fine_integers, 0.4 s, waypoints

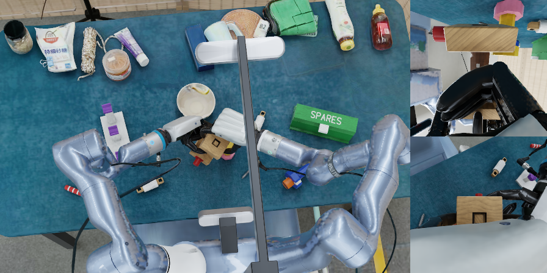R 336 2 152, -17 49 -86, 55 77 33, 63, tips -9 85 128, -23 136 146, -25 79 89, -39 79 74, -58 82 68. L 340 13 118, -56 -78 -30, 82 -56 -7, 23, tips 3 97 119, 24 116 143, 24 77 86, 39 75 74, 56 75 66. Camera -133 70 1474, 35 -3 -94, -8 -100 0
33572,156,15160,-7440,-26599,-6301,6301,-891,8496,12812,-2255,13563,14643,-2471,7918,8874,-3906,7925,7379,-5751,8232,6798,33978,1271,11789,19092,10702,-14599,2311,277,9658,11943,2386,11601,14314,2412,7723,8627,3945,7464,7417,5625,7546,6594

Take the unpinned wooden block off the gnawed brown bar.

33245,-580,17229,-7447,-26594,-6295,1719,-901,8442,12857,-2257,13517,14642,-2468,7918,8867,-3906,7925,7379,-5751,8232,6798,33943,1254,11806,19095,10704,-14602,0,283,9641,11968,2386,11573,14305,2411,7723,8624,3945,7464,7417,5625,7546,6594
